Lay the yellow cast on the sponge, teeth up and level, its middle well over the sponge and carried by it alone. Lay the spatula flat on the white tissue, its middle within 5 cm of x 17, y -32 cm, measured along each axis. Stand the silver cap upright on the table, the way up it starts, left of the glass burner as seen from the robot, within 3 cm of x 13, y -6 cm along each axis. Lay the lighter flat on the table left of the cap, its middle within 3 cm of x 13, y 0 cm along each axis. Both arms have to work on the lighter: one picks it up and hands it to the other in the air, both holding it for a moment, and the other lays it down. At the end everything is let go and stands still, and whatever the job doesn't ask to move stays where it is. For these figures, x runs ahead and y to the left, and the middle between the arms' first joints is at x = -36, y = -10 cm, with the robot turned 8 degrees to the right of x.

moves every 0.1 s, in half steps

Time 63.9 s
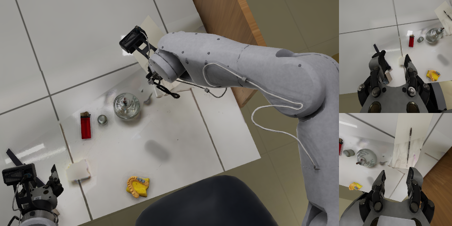C580 R492787334479596518568501573060e559678294 L419775263483563575598500522048e432734136

hold
hold
hold
hold
hold
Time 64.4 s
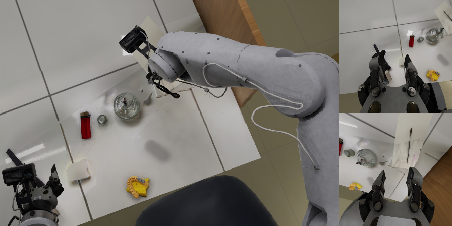C580 R492787334479596518568501573060e559678294 L419775263483563575598500522048e432734136

done
